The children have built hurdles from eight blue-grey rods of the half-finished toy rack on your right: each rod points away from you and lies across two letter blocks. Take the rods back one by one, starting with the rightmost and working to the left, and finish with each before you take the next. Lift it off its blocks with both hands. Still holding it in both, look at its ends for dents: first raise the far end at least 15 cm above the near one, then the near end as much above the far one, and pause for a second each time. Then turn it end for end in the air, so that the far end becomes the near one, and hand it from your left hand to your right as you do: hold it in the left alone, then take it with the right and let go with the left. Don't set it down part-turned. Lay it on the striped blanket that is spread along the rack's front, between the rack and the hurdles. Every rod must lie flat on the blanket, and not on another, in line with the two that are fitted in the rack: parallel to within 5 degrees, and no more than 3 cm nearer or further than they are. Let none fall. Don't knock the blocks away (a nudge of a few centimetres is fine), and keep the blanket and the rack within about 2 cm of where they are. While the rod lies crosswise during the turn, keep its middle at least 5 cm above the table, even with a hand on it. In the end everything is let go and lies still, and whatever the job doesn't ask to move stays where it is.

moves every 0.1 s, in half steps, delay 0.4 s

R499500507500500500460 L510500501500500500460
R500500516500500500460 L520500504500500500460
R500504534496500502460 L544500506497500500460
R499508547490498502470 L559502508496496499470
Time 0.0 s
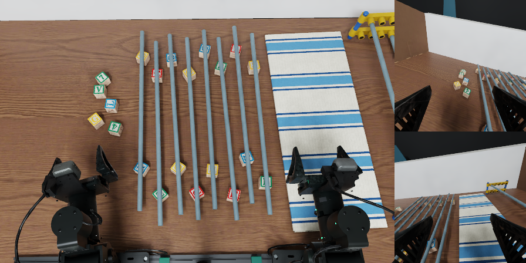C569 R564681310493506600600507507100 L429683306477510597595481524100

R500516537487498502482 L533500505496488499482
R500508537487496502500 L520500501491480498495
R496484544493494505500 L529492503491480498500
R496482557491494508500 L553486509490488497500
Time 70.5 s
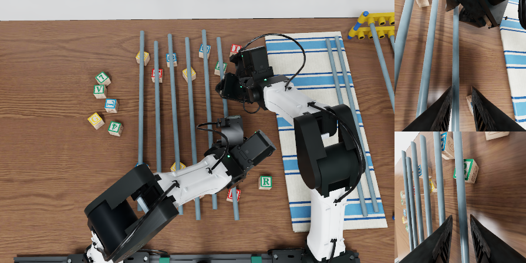C569 R513723368449578538585553505031 L521719325509580560599484506031

R504504501 L494508498
R503504500 L495506496
L495506496
L497504497
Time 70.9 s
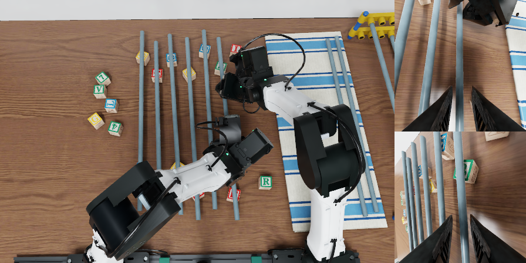C569 R513723368450578538585553504031 L519721326507581559599486507031

hold
hold
hold
hold
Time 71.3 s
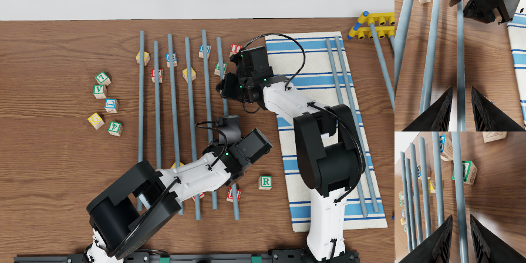C569 R514723368451578539585552504031 L519721326507581558599487506031

R501502498500498500469 L500500500500498500469
R501502498500498500469 L500500500500498500469
R500502500500498500489 L502498501501498498488
R501500498500500500488 L503498503501500498489
R500500500500500500488 L502498501501500498489
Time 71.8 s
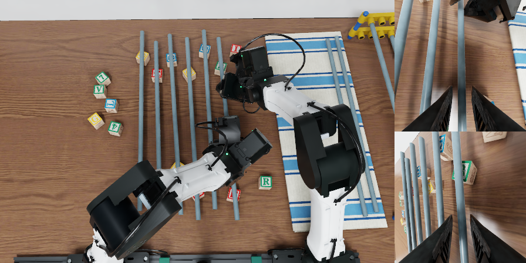C569 R514723368451578539585552504012 L518722326506581558599488507012

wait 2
R501490498 L503488500
R501480498 L502478501
R502448501503500500490 L502452501506500500490
R502416501507502501490 L502424501508502499490
R502372504520504501490 L500398506523504498490
R499332510534506503490 L498378514535504499490
R501354511531504503490 L496398517534502500490
R502358501534506503490 L494406510535504499490
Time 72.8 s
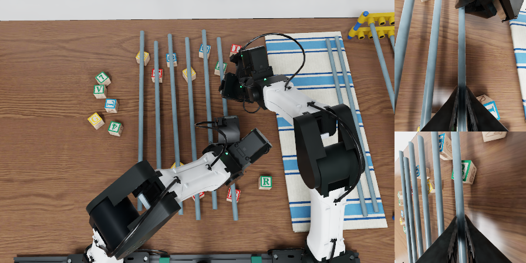C569 R514723367451579537586551503012 L518720325506583556599488507012

R500362494536506501490 L493412505537506500490
R501358490537508503490 L490408502538506501490
R503356487539508504490 L490406502540506503490
R505388485529508503490 L493426499533506502490
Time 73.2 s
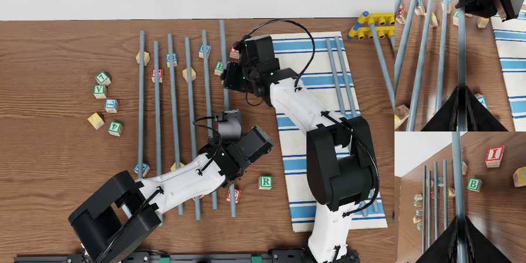C569 R514704370452573548586551509012 L517708327507574567599488503012

R503418484521506503490 L495444496523506501490
R503448487511504502490 L498462493513504500490
R505466485506504502490 L502470491507504501490
R505470485506504502490 L502474491507504501490
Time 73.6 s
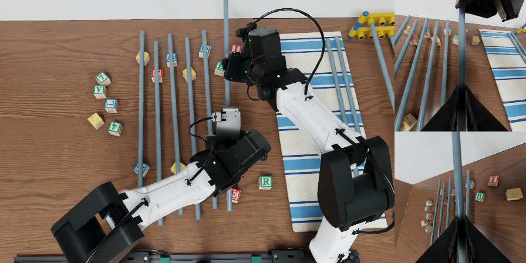C569 R514686370453563562586548516012 L516698329509560579599488498012

R505470485506502502490 L502472491507504501490
R505470485506502502490 L502474491507504501490
R505470485506502502490 L502472491507504501490
R502474489 L502476494506502500490
